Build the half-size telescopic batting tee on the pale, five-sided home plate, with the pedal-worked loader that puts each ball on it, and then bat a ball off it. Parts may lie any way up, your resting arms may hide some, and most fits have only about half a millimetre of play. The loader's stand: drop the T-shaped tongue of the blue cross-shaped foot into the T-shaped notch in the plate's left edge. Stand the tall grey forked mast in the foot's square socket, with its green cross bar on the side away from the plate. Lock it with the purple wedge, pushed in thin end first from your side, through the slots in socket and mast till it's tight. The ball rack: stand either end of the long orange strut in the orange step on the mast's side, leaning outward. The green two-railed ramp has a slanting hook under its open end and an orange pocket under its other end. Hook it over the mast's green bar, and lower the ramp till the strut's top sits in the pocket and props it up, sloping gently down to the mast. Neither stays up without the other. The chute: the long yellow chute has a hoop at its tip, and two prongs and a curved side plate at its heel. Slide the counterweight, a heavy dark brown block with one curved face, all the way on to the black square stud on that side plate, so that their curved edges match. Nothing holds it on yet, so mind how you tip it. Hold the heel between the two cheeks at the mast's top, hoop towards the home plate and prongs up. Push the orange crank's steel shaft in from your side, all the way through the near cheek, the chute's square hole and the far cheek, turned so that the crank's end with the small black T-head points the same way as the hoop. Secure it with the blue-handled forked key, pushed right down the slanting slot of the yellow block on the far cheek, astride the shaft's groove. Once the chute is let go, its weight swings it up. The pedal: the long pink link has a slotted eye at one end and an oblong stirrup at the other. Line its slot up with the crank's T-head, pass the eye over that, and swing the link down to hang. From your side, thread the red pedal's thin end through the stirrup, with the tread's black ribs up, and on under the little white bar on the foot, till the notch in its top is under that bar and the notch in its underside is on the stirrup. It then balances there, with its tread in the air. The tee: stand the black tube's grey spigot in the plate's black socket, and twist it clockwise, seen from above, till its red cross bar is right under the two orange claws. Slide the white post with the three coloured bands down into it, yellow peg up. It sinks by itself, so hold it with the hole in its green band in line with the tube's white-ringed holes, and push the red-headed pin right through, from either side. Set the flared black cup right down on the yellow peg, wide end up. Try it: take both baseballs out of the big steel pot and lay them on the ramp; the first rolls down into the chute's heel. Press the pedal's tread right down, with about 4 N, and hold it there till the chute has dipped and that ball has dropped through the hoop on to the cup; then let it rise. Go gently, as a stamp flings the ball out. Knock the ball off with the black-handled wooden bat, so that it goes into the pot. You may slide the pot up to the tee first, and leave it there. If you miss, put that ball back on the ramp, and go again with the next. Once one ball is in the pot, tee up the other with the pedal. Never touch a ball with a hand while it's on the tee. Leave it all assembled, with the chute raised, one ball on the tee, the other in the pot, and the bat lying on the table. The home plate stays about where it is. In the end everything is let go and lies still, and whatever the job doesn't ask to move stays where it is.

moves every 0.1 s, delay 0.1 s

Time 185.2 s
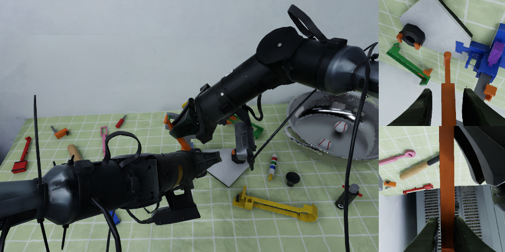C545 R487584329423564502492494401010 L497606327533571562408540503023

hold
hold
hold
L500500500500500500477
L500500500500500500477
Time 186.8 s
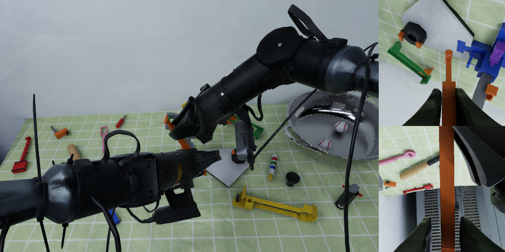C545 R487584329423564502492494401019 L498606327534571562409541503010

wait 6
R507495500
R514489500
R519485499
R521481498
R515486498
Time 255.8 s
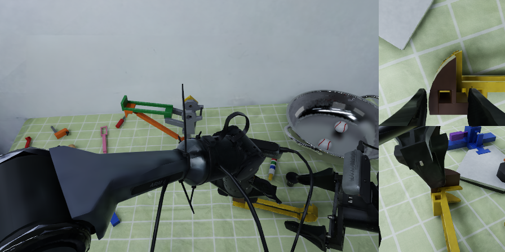C545 R545616308421542544547496588100 L521626319514596524594495466030

hold
L500501500
L500502500
L500503500
L500504500
L500504500
L500504500
L500503500
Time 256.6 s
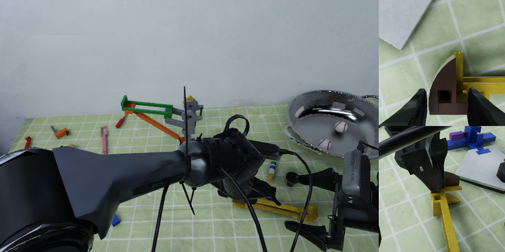C545 R545616308421542544547496588100 L521627319514596524594495466030

hold
hold
hold
hold
L500500500500500500514
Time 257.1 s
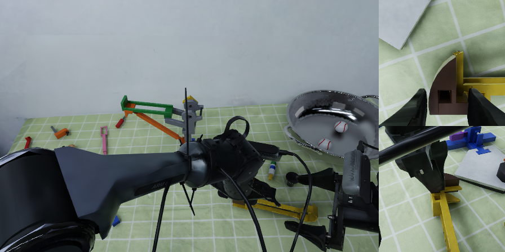C545 R545616308421542544547496588100 L521628319514596524594495466030

L500500500500500500512
L500500500500500500509
hold
hold
hold
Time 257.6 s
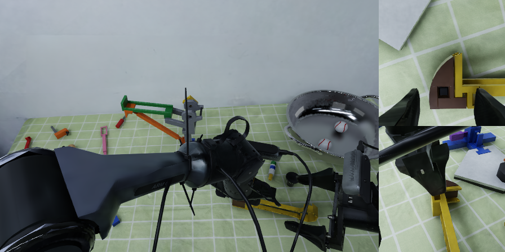C545 R545616308421542544547496588100 L521628319514596524594495466041

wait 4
R504499507501503498500 L499494499
R509498513502507496500 L498488498
R518495523504513493500 L497477496
R526492531505518491500 L496468494
R522493526504515493500 L497473495
R524491526504517493500 L492471497
R528488527504519493500 L486468499500498499500
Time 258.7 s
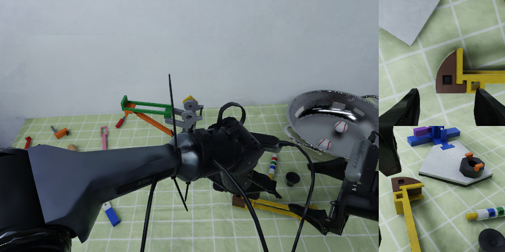C545 R551614316432545558560489579100 L519620318514596525594495467041

R524489523504516494500 L487473499
R523488520503515496500 L480476503501497499500
R523487518503515497500 L472478505501495499500
R525485519503517497500 L465477507501494499500
R519489514502513498500 L474484504501496499500
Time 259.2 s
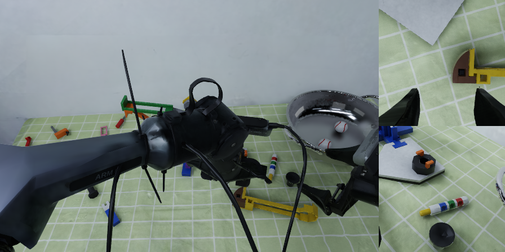C545 R560610324448546572574482565100 L512609320515595528596493471041

R520488513502513498460 L472486504501495500500
R522487513502514499460 L468485504501494500500
R525484514503516499460 L462482507502493499500
R519487511502513499474 L471486506502495500500
R520487510502513500487 L470487506502495500531
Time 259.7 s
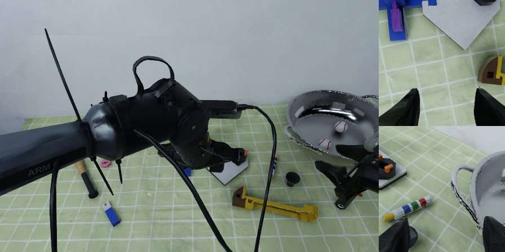C545 R568607329463545581584480550049 L500601323515594532598491480041

R522485509502514501500 L466487506502494500531
R525483510502516502500 L459485507502492500517
R519486508502513501500 L469489505502494500500
R520487506502513502500 L469490505502494500500
R521486505501514503500 L465491506502493501500
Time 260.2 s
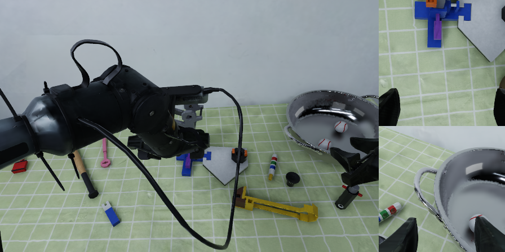C545 R576603332476543587592481535041 L487595326513592537599490490071

R524485505501516503500 L459489509503491501500
R519488504501513503500 L470491507502493501500
R518488502501513503500 L469492508502493501500
R519488501501514505500 L465493510502491501500
R522486501501515506500 L459492512502489501500
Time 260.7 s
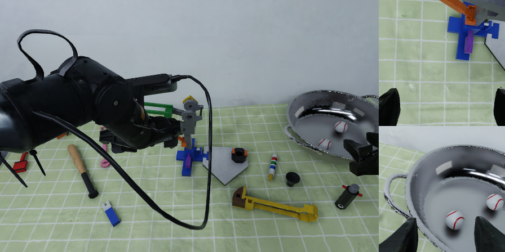C545 R582600333488543590597485520041 L476592329509591541599490500071

R517489501501512504500 L470494508502493501500
R516490500501512505500 L470496510501493501500
R517490498501513506500 L467496514501491502500
R519490498500514507500 L461496518502489502500
R514491498500511505500 L472496514502492501500
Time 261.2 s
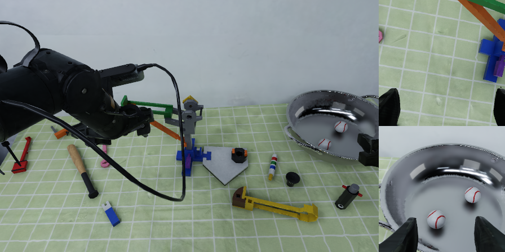C545 R589597333501542591600492503041 L462589334503589545598490514071

R513492498500511506500 L473497517501493502500
R513493496500512507500 L472497522501492502500
R515493495500513508500 L466498527501490502500
R512494496500510506500 L474499520501493502500
R510495496500510507500 L475502520500493502500
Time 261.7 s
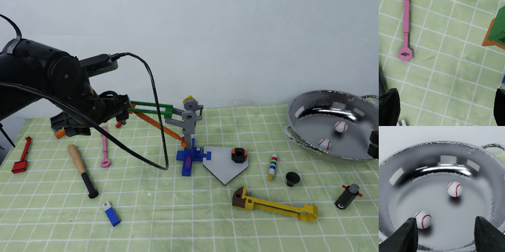C545 R595596332512544589599502486041 L448588342494588546595491530071

R510496495500511509500 L473503523500493502500
R512496494499512510500 L467504528500491502500
R509496496499509508500 L475503521500494501500
R507497495499509508500 L475505521500494502500
R507499494499510509500 L473507524500494502500
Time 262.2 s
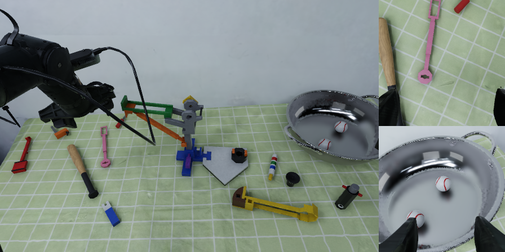C545 R599596330518548586596512473041 L437590350488588545591492540071

R508500492499511510500 L468509528500493502500
R505498494499508508500 L476506521500495501500
R503499494499508508500 L476508521500495501500
R503500494498509510500 L473510523500495501500
R503502493498510510500 L468513527499494502500
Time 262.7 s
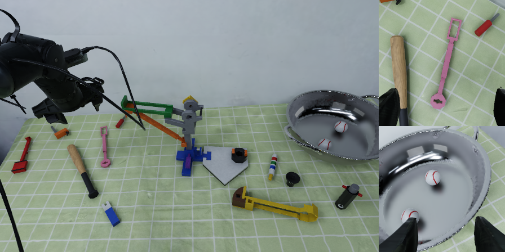C545 R601598327523553582589523460041 L426594359482589543587494549071

R502501495499508508500 L476510520500496502500
R501501494498508509500 L476511519500496502500
R499502494498508510500 L473513520499495501500
R499504492497508511500 L468516524499494501500
R498502494498506508500 L475513517500496501500
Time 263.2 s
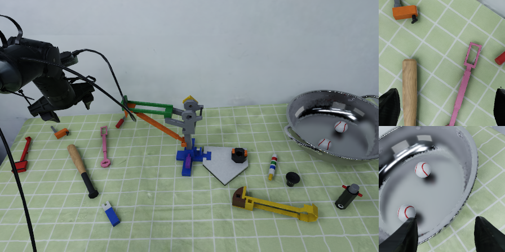C545 R602601325525559577579533449041 L415599368477589540582496557071

R497503494498506509500 L476516514499496501500
R496504494498507511500 L474518516499496501500
R495506493497508513500 L468520521499495501500
R496503495498506510500 L475515515500497501500
R494504495497506510500 L475517513499497501500
